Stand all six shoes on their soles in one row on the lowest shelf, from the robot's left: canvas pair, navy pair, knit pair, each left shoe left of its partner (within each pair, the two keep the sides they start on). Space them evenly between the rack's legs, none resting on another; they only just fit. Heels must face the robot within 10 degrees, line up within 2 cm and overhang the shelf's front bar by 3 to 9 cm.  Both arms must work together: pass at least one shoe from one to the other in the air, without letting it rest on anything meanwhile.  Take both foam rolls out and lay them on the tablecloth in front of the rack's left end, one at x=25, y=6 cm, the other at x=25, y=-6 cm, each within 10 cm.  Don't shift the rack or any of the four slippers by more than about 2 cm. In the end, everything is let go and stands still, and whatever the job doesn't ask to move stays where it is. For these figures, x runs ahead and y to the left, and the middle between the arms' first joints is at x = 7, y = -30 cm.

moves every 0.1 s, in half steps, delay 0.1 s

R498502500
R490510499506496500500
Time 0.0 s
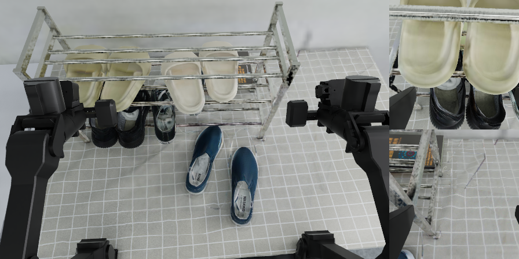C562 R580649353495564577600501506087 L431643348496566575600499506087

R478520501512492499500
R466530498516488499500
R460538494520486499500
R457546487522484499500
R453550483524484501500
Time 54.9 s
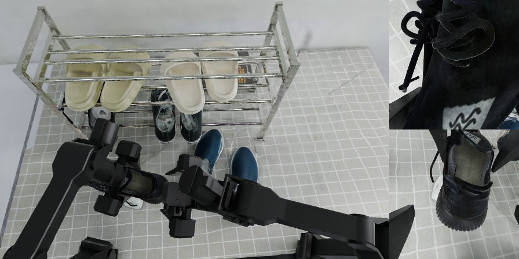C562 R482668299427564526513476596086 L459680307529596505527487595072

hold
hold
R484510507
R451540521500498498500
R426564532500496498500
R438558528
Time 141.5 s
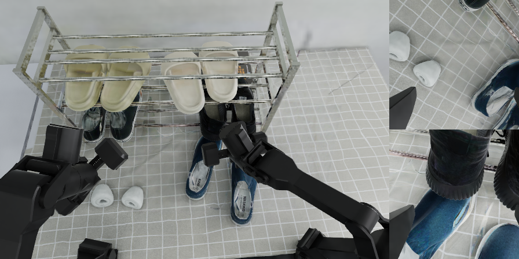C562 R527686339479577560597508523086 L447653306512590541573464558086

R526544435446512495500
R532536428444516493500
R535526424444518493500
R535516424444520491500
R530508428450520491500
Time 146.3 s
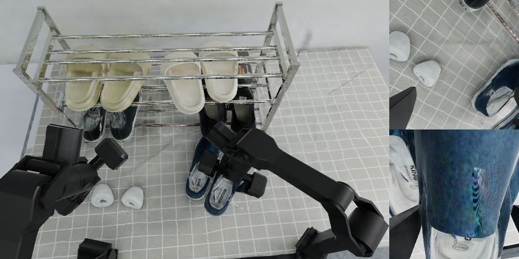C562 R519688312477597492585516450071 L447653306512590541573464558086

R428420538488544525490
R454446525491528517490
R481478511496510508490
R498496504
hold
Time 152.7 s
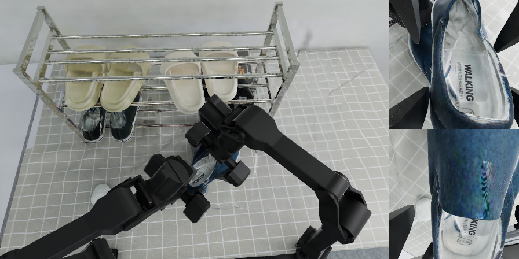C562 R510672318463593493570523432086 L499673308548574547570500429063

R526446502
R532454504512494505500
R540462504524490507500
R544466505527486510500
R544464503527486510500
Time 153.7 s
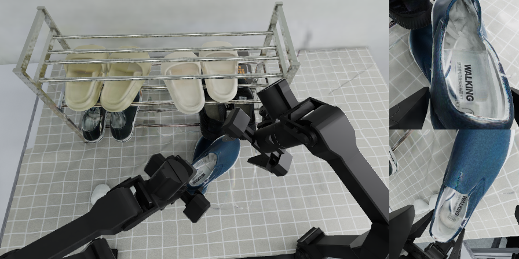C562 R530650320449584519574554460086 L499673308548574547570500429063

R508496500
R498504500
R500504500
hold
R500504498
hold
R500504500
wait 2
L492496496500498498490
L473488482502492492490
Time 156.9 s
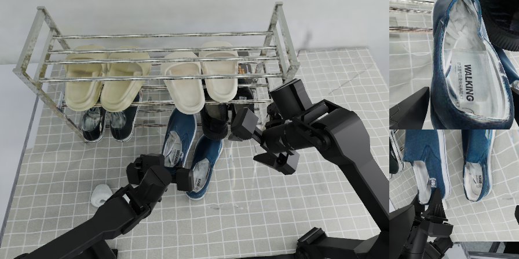C562 R531650320448583520574556463086 L483684325527557577596479482063

hold
hold
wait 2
L502496508
L508494529502496500490
L519492557502492500490
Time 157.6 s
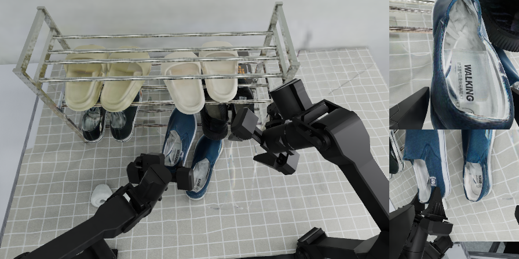C562 R531650320448583520574556463086 L483684327527557578596479482063

L525492582504488498490
L524496600504486498490
L522506603504488500490
L516512599504490500490
L509518583504492500490
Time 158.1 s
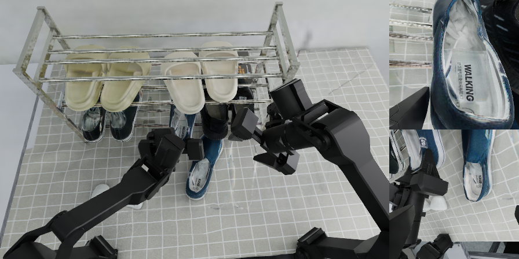C562 R531650320448583520574556463086 L489685350518555582598480493063

L507512553502494498490
L503506520
hold
hold
hold
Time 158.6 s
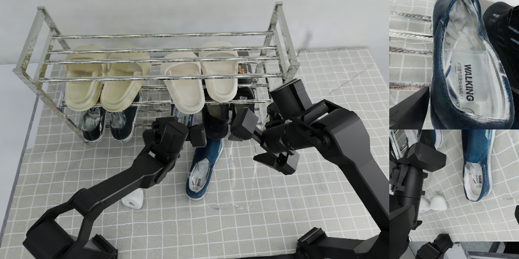C562 R531650320448583520574556463086 L489687357516554583598479495063

hold
L502502500
L502506500
L500508500
L500508498
L500508500
L500506500
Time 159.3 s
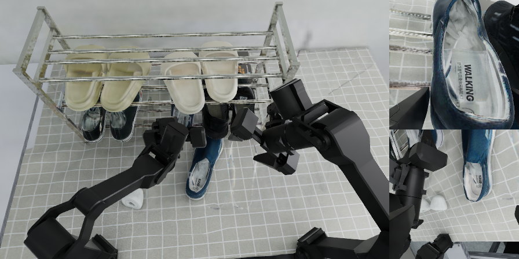C562 R531650320448583520574556463086 L489688357516554583598479495063

L500506500
L500508500
L502506498
L502508500
L500512498
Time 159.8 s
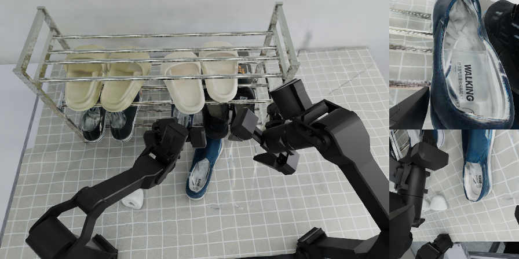C562 R531650320448583520574556463086 L489689357516553583598479495063

L498510498
L500510498
L498514500
L500500500500500500490
L500500500
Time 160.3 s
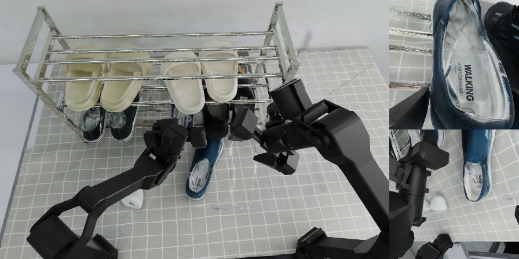C562 R531650320448583520574556463086 L489689358516552584597478495063

L502504498
L500504498
L500504500
L500506498500500500524
L500506498500500500524
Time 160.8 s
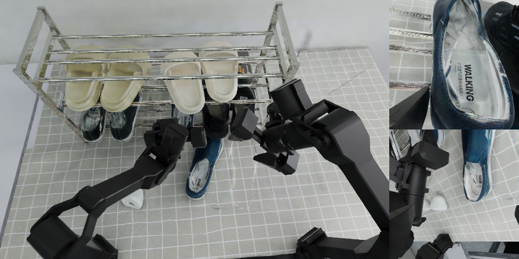C562 R531650320448583520574556463086 L489689358516552584597478495063

L500506500498500500523
L500506498
L496484472498504502500
L487464443500506502500
L484456429500506502500
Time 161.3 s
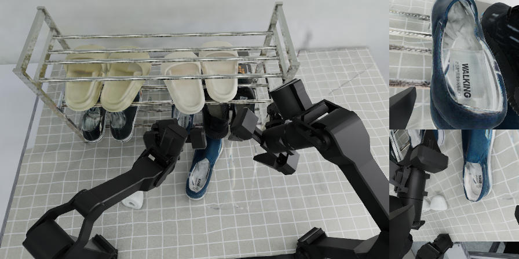C562 R531650320448583520574556463086 L489685353518552583597478493086

L486458429498506500500
L490476459
L497496486
L498506498
L498506498
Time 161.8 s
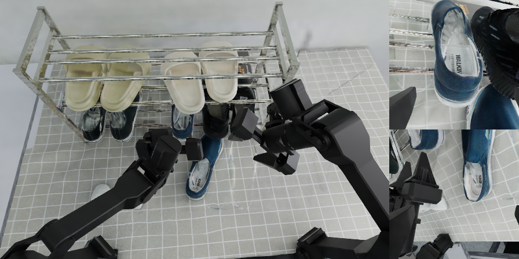C562 R531650320448583520574556463086 L487679344521552583597477490086

L496506498
hold
L500504498
L498506500
L498506500
L498506498
L498504498
L500504500
hold
L498504498
L498506498
L500506498
L498506500
L498506500
L498506500
L498504498
L498506498
L500506498
L500506498
L498504500
L498506500
L509514481496506506500
L534534434487520513500
L554560375478538525500
L550576337474552534500
L528574331476554539500
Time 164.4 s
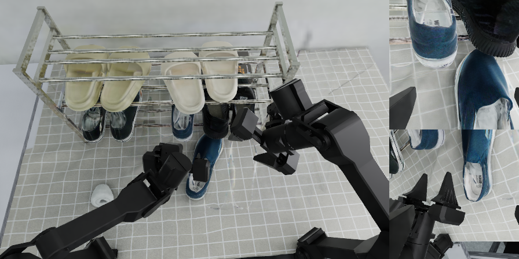C562 R531650320448583520574556463086 L496687323531564570595488469086

L507562354482546537500
L496540406488532525500
L494520462495514512500
L494506492
L496504498
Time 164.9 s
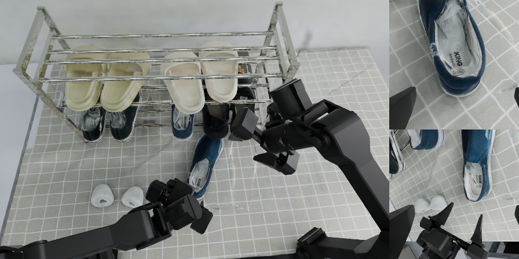C562 R531650320448583520574556463086 L496695303534576556586500448086

L498504500
L498504500
L498504500
L498504500
L498504500
L498504500
hold
L498504498
L496504498
L498504498
L498504500
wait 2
L496502500
L504508506500498500500
L517528523500496500500
L528548542502492496500
L527560552502492496500
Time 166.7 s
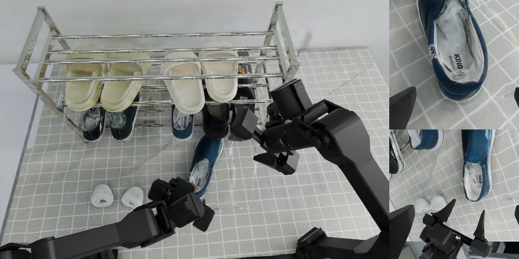C562 R531650320448583520574556463086 L499700307532575558587500451086

L519560547502492498500
L510544533
L503520512
L500506502
hold
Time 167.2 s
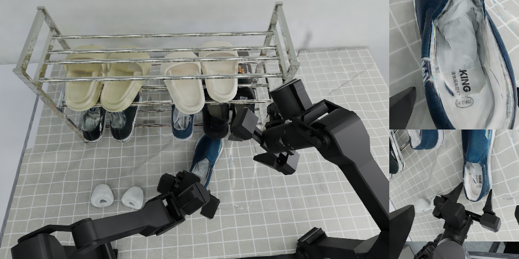C562 R531650320448583520574556463086 L502708313531574560589499454086

hold
hold
hold
L498502502500498500460
L500500500500500500460
L500502500500500500460
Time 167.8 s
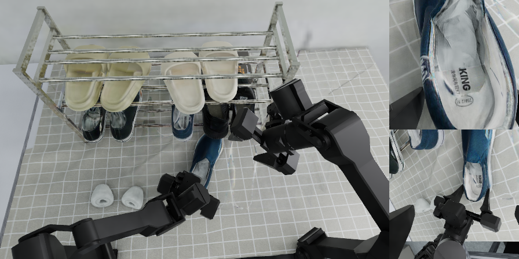C562 R531650320448583520574556463086 L501709313531574560589500454065

L500502500500500500460
L500490500498500500460
L500478500498500500460
L502482498
L502490502
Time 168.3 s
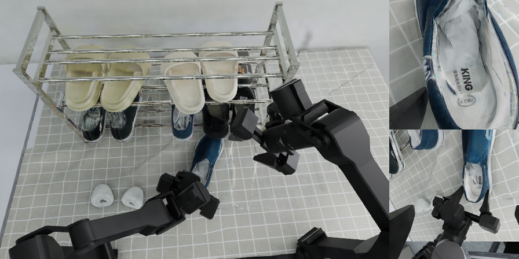C562 R531650320448583520574556463086 L501707313530575558589500454065

L502496502
L502496502
L502496500
L502494502
L502496502
L502496502
L502496502
L502496502
L502496502
L502496502
L502496502
L502496502
L502496502
L502496502
L502496500
L502496500
L502496502
L502496502
L502496502
L502496502
L502496502
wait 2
L498496502
L490492503500502502490
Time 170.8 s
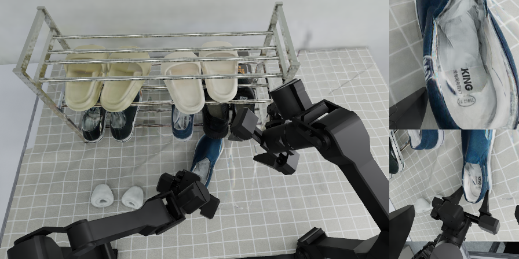C562 R531650320448583520574556463086 L501706313531575558589499454065

L476486507496502504490
L462482506494502506490
L448476505490504507490
L438470502490506507490
L430466494488506505490
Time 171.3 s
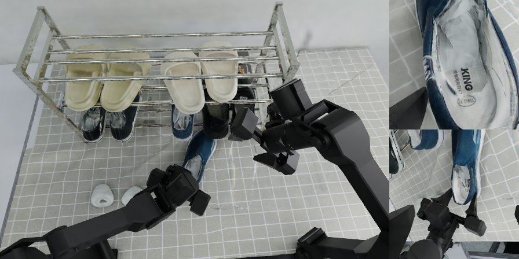C562 R531650320448583520574556463086 L491701314528580552588500452065

L425464483486506505490
L422464471484508503490
L420466461484508501490
L425466451486508497490
L429468442488508495490
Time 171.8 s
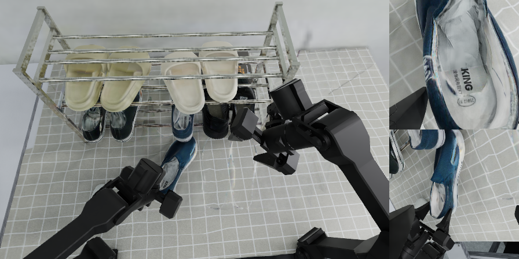C562 R531650320448583520574556463086 L471693307529587539585495448065

L438472432488508493490
L448474425489508491490
L460476425493506490490
L470482428495504490490
L480486433495504490490
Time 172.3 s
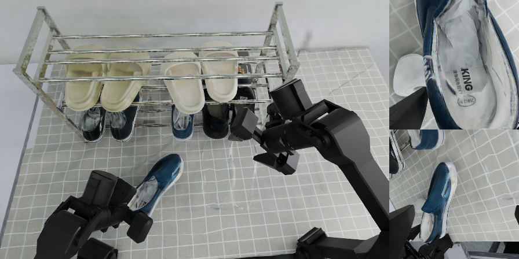C562 R531650320448583520574556463086 L459686289538588530581484444065

L488490439497504490490
L495492450499504490490
L498496464498502492490
L501496478
L500498492
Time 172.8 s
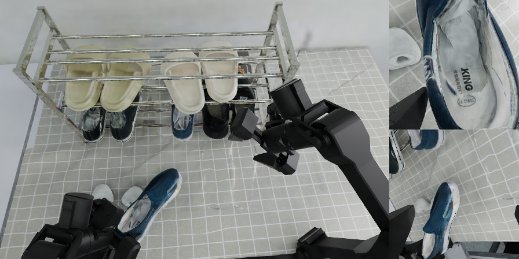C562 R531650320448583520574556463086 L457685278545585529579478442065

hold
hold
hold
hold
hold
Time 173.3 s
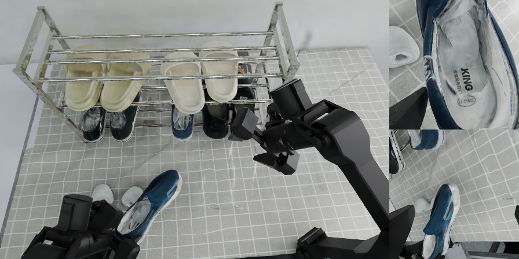C562 R531650320448583520574556463086 L457684278545585529579478442065

L500496506
L499492522502496502490
L497488544504492504490
L498486566506488506490
L499484586508484508490
L500484602509482511490
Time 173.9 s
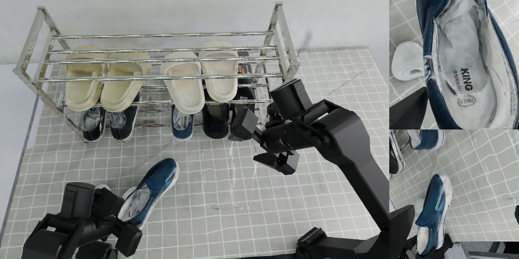C562 R531650320448583520574556462086 L457681290539585535584483448065

L503484618511478511490
L506486629513476509490
L512490637516474507490
L516496637516474505490
L520504635516474505490
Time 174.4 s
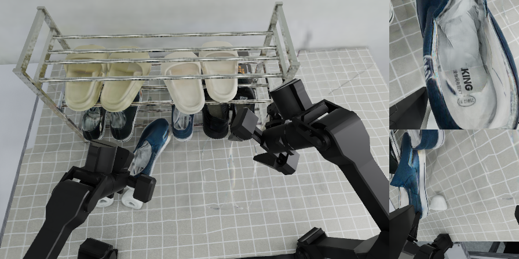C562 R531650320448583520574556462086 L460680322524584549593494465065

L522512630516474503490
L525516618516476503490
L524518606516478501490
L523518590514480499490
L520518571514482499490
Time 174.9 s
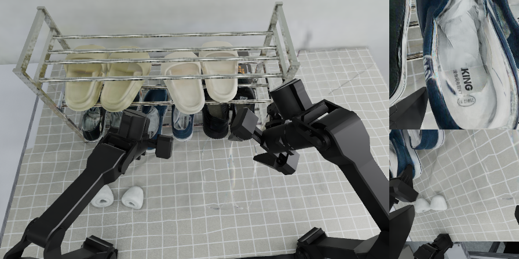C562 R531650320448583520574556462086 L466685350511577563599499483065

L513516551510486499490
L508510531506492500490
L501500514
L500500504
hold
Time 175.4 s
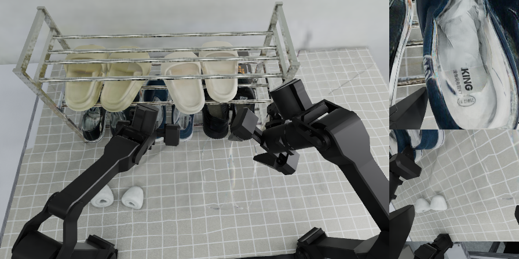C562 R531650320448583520574556462086 L468687357507574567599500490065

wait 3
L498502500
L498506500
L500506502
L502506500
L500508500
L500506500
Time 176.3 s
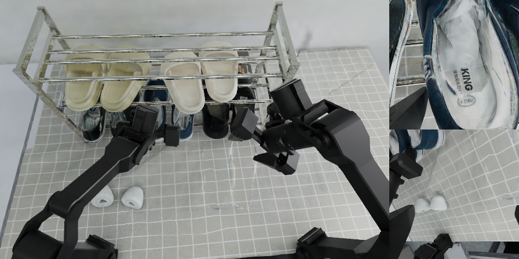C562 R531650320448583520574556462086 L468689357507574567599500490065

L498504500
L500506500
L500504500
L500506500
L500508500
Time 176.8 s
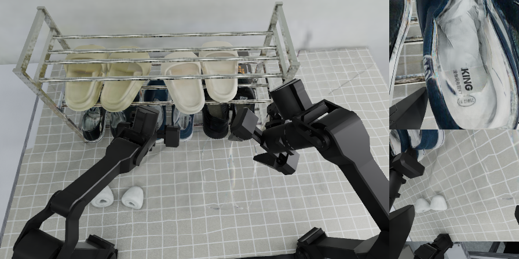C562 R531650320448583520574556462086 L468690357507573568599500490065

L500508498
L500508500
L500512498
L500510498
L500500500500500500490
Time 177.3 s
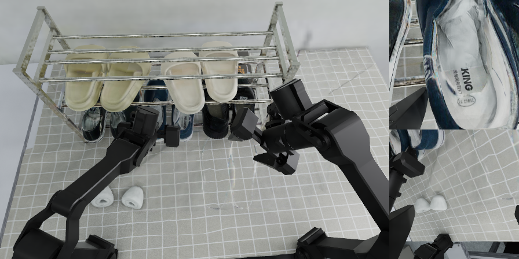C562 R531650320448583520574556462086 L468690357507572569600499490065

hold
hold
hold
L502502500500500500522
L502502500500500500522
L500502500500500500521
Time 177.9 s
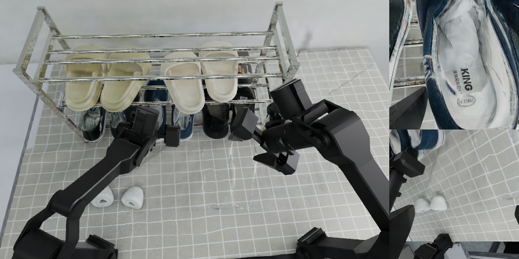C562 R531650320448583520574556462086 L468690357507572569599499490085

hold
L498476472
L493452445
L492438433
L492438433
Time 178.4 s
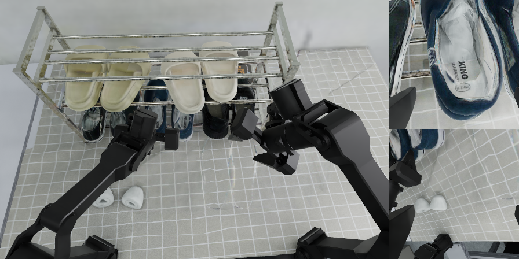C562 R531650320448583520574556462086 L467682349507572569599500490086

L492438433
L492438433
L494462462
L499488488
hold
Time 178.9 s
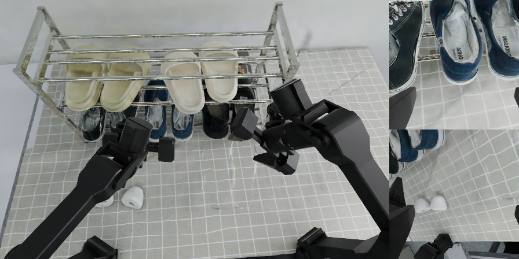C562 R531650320448583520574556462086 L466670338507572569600499490086

hold
L498504498
hold
hold
hold
hold
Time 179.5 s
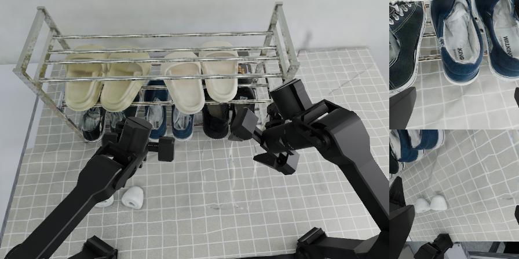C562 R531650320448583520574556462086 L466670338507572569600500490086

hold
hold
hold
hold
hold
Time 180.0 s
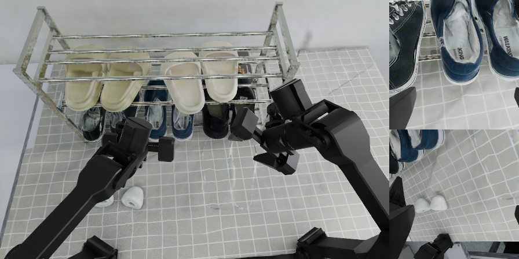C562 R531650320448583520574556462086 L466671338507572569600500490086

hold
hold
hold
hold
hold
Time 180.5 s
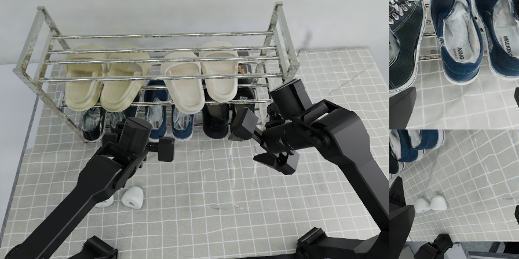C562 R531650320448583520574556462086 L466671338507572569600500490086

done
